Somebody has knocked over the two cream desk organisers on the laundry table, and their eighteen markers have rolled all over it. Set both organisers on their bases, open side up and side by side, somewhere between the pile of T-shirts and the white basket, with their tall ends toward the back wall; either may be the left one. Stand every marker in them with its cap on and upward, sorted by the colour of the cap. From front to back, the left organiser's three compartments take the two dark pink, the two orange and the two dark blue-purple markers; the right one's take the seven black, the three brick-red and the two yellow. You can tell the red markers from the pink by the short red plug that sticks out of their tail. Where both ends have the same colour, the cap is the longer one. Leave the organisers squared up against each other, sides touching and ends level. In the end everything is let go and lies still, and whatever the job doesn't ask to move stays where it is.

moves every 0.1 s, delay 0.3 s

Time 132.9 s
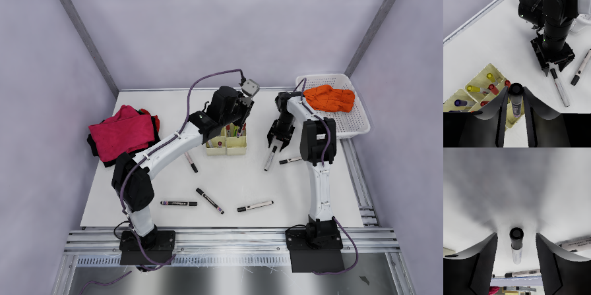C560 R557743390493599485590500457046 L520676391560541568573505432018

R500498502 L501481503504499495490
R500498502 L500488500503500497490
R500498502 L499493499
R500498502 L499497498
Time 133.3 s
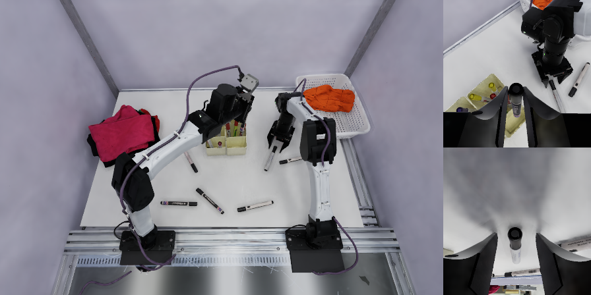C560 R557743390493598484590499457046 L521671393561534571575503434018

R499498502 L498499498
R500498502 L498499498
R500498502 L498500498
R500498502 L498500497
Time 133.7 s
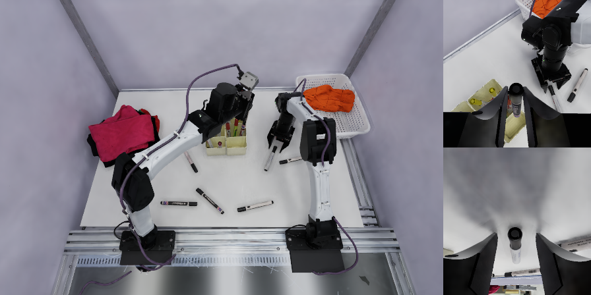C560 R557743390493598484590499457046 L522669394562531572576502435018

R499498502 L498501498
R499498502 L499503498
R500498502 L499506499
R500498502 L500508500
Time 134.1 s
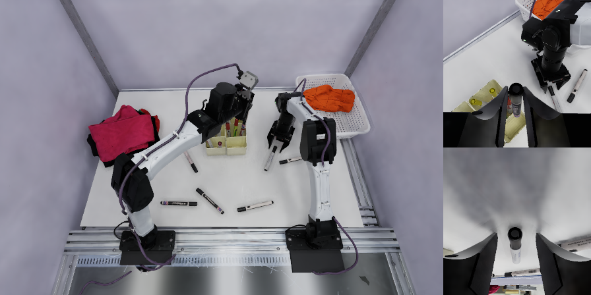C560 R557743390493598484590499457046 L522667393562530573576502435018

R500499502 L500508500
L500508500
L500506500
L500505500
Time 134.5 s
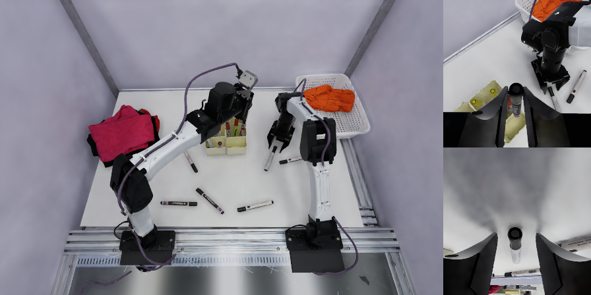C560 R557743390493598484590499457046 L521667393562530573576502435018

L500504500
L500504500
L500514501499500501508
L500524501
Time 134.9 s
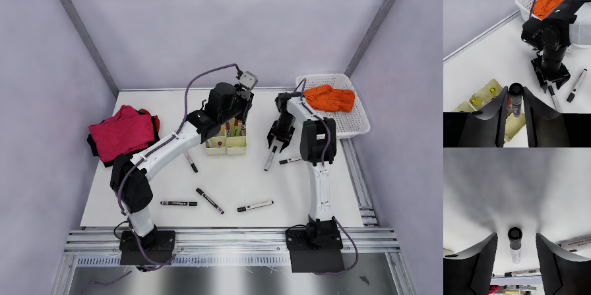C560 R557743390493598484590499457046 L521667393562531573576502435018

L501535501
L501536502
L502530504503500498500
L504523506505500496500
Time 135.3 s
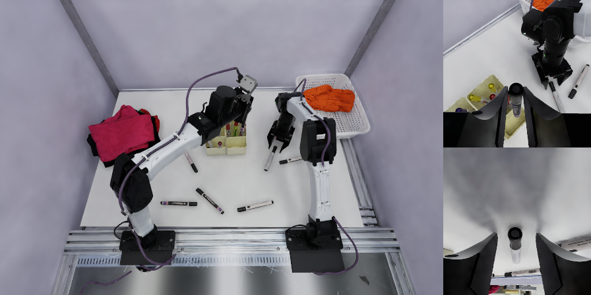C560 R557743390493598484590499457046 L521674392561534572576503435018

L505516507505500496500
L505515507505500496500
L505516508504500497500
L505520507503500498500
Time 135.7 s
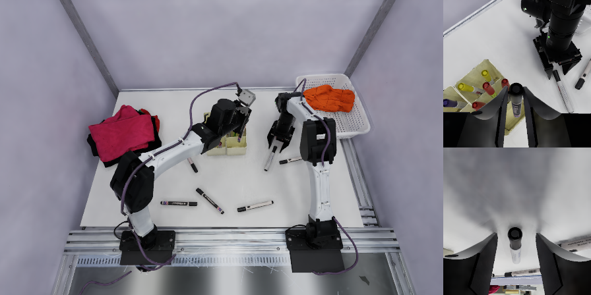C560 R557743390493598484590499457046 L520687391560537571575503434018

L505524507
L505528507
L505529507
L504529507
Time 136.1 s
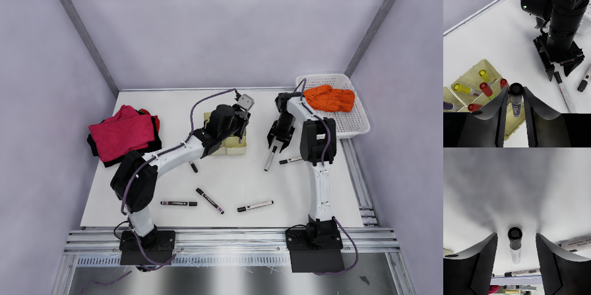C560 R557743390493598484590499457046 L520691391561533572575503434018

L504526507
L504524506
L504517506
L503511506
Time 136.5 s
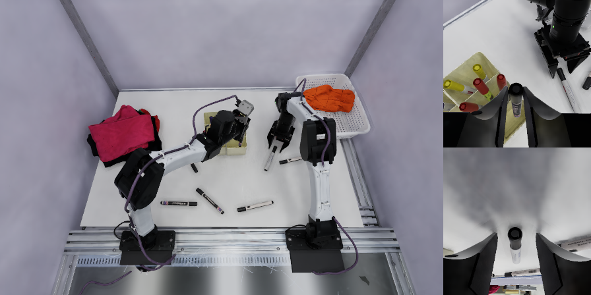C560 R557743390493598484590499457046 L520699392561534572575503434018

L503506506
L503505505
L502507505
L502508504
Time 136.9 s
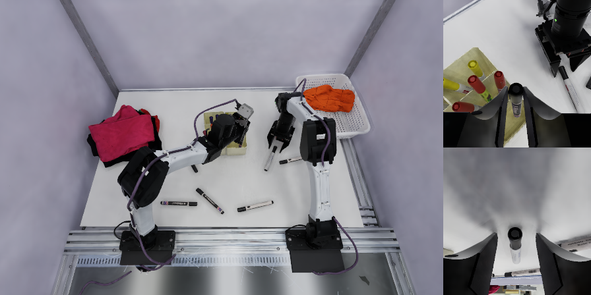C560 R557743390493598484590499457046 L521702392561533572575503434018

L501508504
L501505503
L500501502
L500498501
